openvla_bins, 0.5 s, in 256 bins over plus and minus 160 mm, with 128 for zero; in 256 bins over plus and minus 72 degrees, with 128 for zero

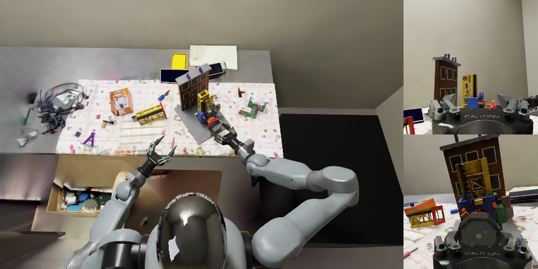R 73 -41 1277, -59 -60 53, 80 -41 43, 72. L -149 32 1170, 63 -76 12, 76 59 -27, 77. Camera 1221, 0 -43 -90

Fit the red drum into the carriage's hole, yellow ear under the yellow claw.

129 122 133 123 125 131 80 128 128 128 128 128 128 196
